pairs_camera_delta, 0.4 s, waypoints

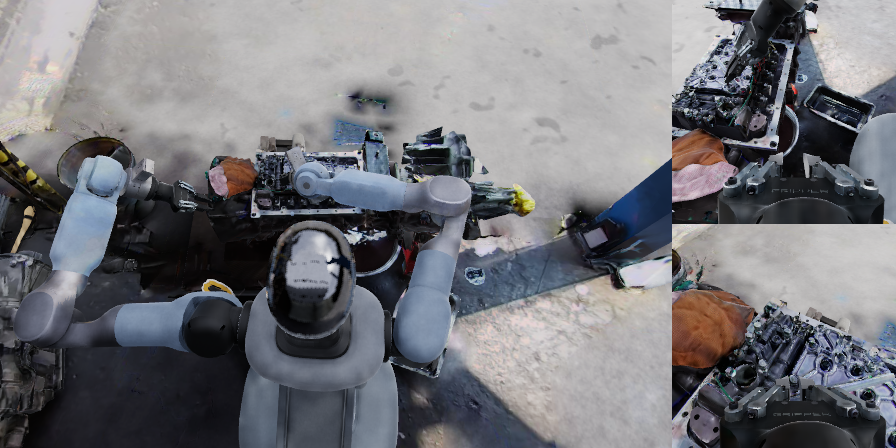R -165 -164 1344, -34 -16 93, 86 -44 24, 11. L -368 -54 1190, 69 22 69, 16 88 -45, 23. Camera 1813, 1 -46 -89

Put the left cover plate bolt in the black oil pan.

R: position x=+0 y=-16 z=-30 rotation rx=+0.2 ry=-0.1 rz=+0.0 grip=-11 | L: rotation rx=+0.0 ry=+0.0 rz=+0.0 grip=+1
